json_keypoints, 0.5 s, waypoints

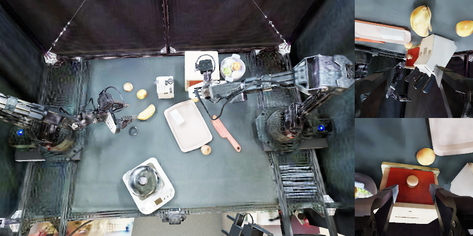R 164 -144 104, 51 5 -86, -12 99 -2, 50. L 71 158 125, 38 -80 -47, 87 48 -12, 54. Camera -284 -14 951, 36 -1 -93, -5 -100 0
{"right": {"points": [102.2, -149.5, 207.2, 167.8, -178.5, 104.9, 159.4, -109.4, 103.6]}, "left": {"points": [26.1, 253.9, 181.2, 103.6, 175.9, 120.5, 39.0, 140.2, 129.4]}}

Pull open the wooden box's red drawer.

{"right": {"points": [97.4, -140.1, 201.2, 165.9, -172.9, 102.6, 167.9, -107.4, 104.1]}, "left": {"points": [16.2, 201.4, 146.4, 104.1, 158.0, 69.0, 52.8, 110.9, 68.4]}}
